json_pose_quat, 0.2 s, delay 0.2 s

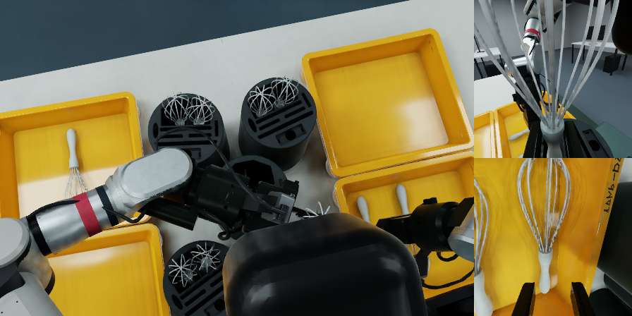R 161 -282 77, 12 36 -93, 4 93 36, 32. L 184 -97 324, -52 -85 -8, -85 52 -3, 14. Camera 146 41 1097, 23 -5 -97, -21 -98 0
{"right": {"position": [0.161, -0.282, 0.077], "rotation": [0.056, 0.030, 0.981, 0.184], "gripper": 0.032}, "left": {"position": [0.184, -0.097, 0.324], "rotation": [0.587, 0.352, -0.644, 0.342], "gripper": 0.014}}

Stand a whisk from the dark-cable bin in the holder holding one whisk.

{"right": {"position": [0.160, -0.280, 0.062], "rotation": [0.055, 0.029, 0.981, 0.184], "gripper": 0.031}, "left": {"position": [0.184, -0.099, 0.300], "gripper": 0.000}}
